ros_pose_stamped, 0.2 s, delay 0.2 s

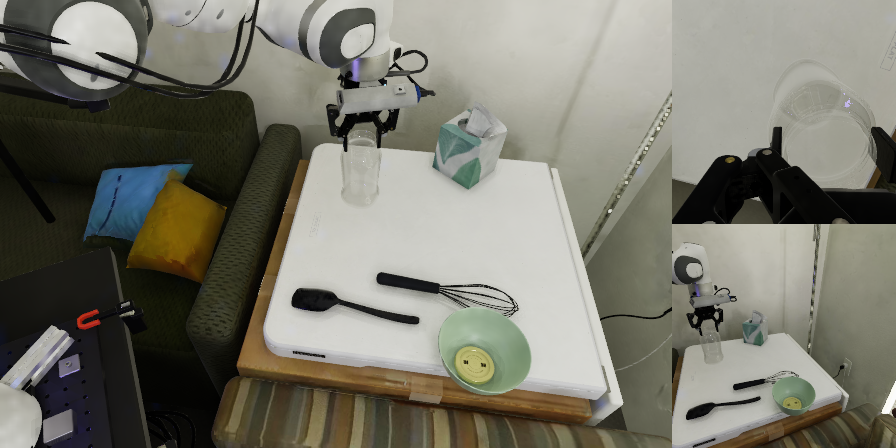R 708 282 159, 1 -2 -100, -95 31 -2, 66. Camera 343 -363 739, 29 60 -74, 90 -43 0
pose: {position: {x: 0.7084, y: 0.2818, z: 0.1591}, orientation: {x: 0.589, y: -0.808, z: 0.011, w: 0.001}}
gripper: {position: 0.0664}

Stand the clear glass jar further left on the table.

pose: {position: {x: 0.7077, y: 0.2835, z: 0.1589}, orientation: {x: 0.587, y: -0.810, z: 0.000, w: 0.003}}
gripper: {position: 0.0878}
